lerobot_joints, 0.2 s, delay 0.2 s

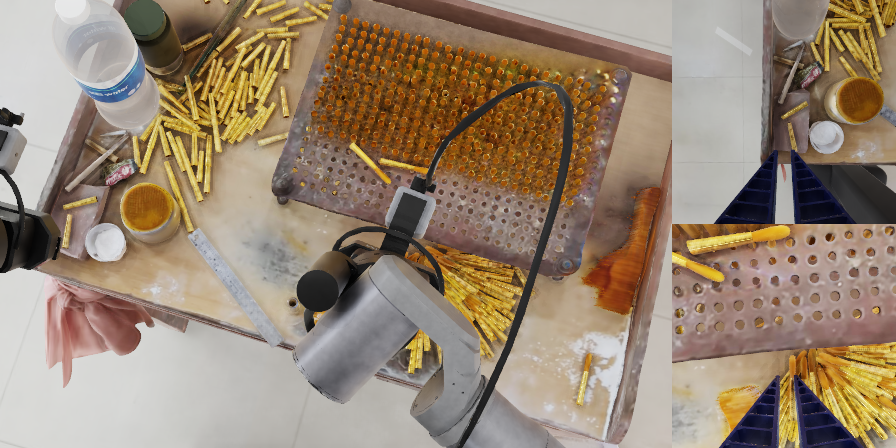R joints -43 -16 55 -101 -15 94 -22, 358 -14 25, 42 1 -91, 3 -100 0, 16. L joints 31 74 8 -142 44 65 39, 239 367 97, 37 5 -93, 14 -99 0, 15. Camera 186 -11 996, 19 8 -98, 39 -92 0
{"right_j1.pos": -42.7, "right_j2.pos": -16.3, "right_j3.pos": 54.9, "right_j4.pos": -101.3, "right_j5.pos": -14.6, "right_j6.pos": 94.1, "right_j7.pos": -22.3, "right_grip.pos": 16, "left_j1.pos": 30.8, "left_j2.pos": 74.3, "left_j3.pos": 7.8, "left_j4.pos": -141.6, "left_j5.pos": 44.1, "left_j6.pos": 65.1, "left_j7.pos": 38.7, "left_grip.pos": 15}

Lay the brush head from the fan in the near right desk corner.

{"right_j1.pos": -43.8, "right_j2.pos": -17.4, "right_j3.pos": 56.3, "right_j4.pos": -100.3, "right_j5.pos": -16.3, "right_j6.pos": 92.8, "right_j7.pos": -20.8, "right_grip.pos": 8, "left_j1.pos": 30.8, "left_j2.pos": 74.3, "left_j3.pos": 7.8, "left_j4.pos": -141.6, "left_j5.pos": 44.1, "left_j6.pos": 65.1, "left_j7.pos": 38.7, "left_grip.pos": 14}
